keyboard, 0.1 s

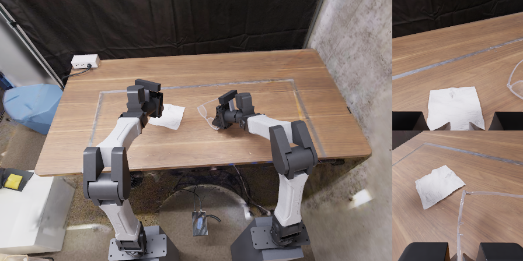R 68 831 588, -70 51 49, 67 26 70, 6. L -171 745 610, 29 49 82, 95 -2 -32, 27. Camera 891, -2 83 55, 100 2 0

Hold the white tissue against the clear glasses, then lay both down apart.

R> x6 L> a15 f17 i1 q1 z12
